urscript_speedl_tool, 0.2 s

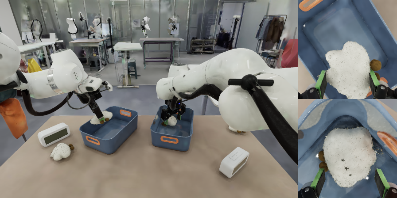R 132 534 796, -3 100 9, 87 -2 49, 82. L -242 434 692, 26 95 18, 54 1 -84, 70. Camera 568, 0 44 90, 100 1 0

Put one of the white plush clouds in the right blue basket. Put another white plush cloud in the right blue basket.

speedl(in_tool([-0.007, 0.025, -0.114, 0.00, 0.00, 0.00]), a=5) # right
rq_move(1) # right
speedl(in_tool([0.218, 0.168, 0.069, 0.04, 0.07, -0.16]), a=5) # left
rq_move(163) # left
